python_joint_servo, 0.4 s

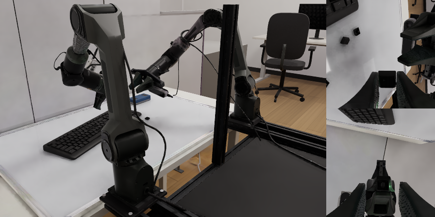R joints 14 110 -59 84 64 34, 319 -26 170, 0 93 -38, -98 -8 -20, 30. L joints -11 98 -52 -78 57 45, 311 62 180, 10 -87 -49, -10 -50 86, 15. Camera -427 667 480, 61 -70 -36, -75 -66 0
right.servo_j([0.238, 1.922, -1.036, 1.461, 1.118, 0.589])
right.gripper.move(0.030)
left.servo_j([-0.190, 1.717, -0.911, -1.367, 0.999, 0.784])
left.gripper.move(0.015)

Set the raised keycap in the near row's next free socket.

right.servo_j([0.243, 1.910, -1.019, 1.473, 1.101, -0.391])
right.gripper.move(0.031)
left.servo_j([-0.237, 1.729, -1.041, -0.998, 0.814, 0.361])
left.gripper.move(0.008)
